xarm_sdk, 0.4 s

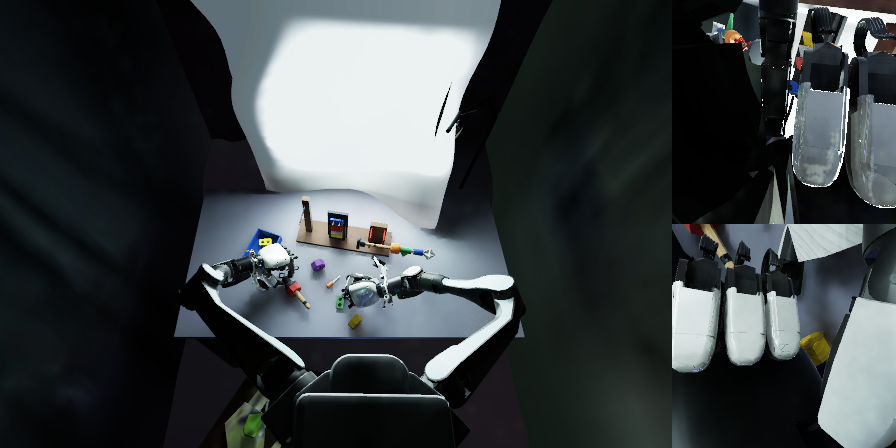R 363 5 27, 22 11 -97, 46 -89 0, 45, tips 42 111 74, 46 40 80, 22 79 11, 36 77 -2, 48 77 -19. L 363 250 25, -40 -49 -77, 75 -66 3, 24, tips 20 -98 80, 21 -47 81, 16 -73 18, 32 -72 8, 49 -71 -4. Camera -127 50 1248, 51 3 -86, 6 -100 0
right.set_servo_cartesian([362.7, 4.9, 26.5, -180.0, -14.2, 27.6])
right.set_gripper_position(405)
right.move_thumb(42.2, 111.2, 74.1)
right.move_index(45.5, 40.2, 80.5)
right.move_middle(22.5, 78.7, 10.9)
right.move_ring(35.7, 77.5, -2.4)
right.move_little(47.5, 76.5, -19.0)
left.set_servo_cartesian([363.4, 250.5, 24.7, 177.5, 39.2, 47.0])
left.set_gripper_position(220)
left.move_thumb(20.5, -97.6, 80.1)
left.move_index(20.7, -46.6, 81.4)
left.move_middle(15.6, -73.1, 17.9)
left.move_ring(32.0, -72.2, 7.6)
left.move_little(48.7, -71.3, -3.6)

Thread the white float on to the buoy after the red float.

right.set_servo_cartesian([361.9, 5.6, 34.8, -179.8, -13.9, 27.4])
right.set_gripper_position(236)
left.set_servo_cartesian([363.3, 250.2, 24.8, 177.5, 39.3, 46.9])
left.set_gripper_position(91)
left.move_thumb(20.7, -97.6, 80.0)
left.move_index(20.7, -46.5, 81.4)
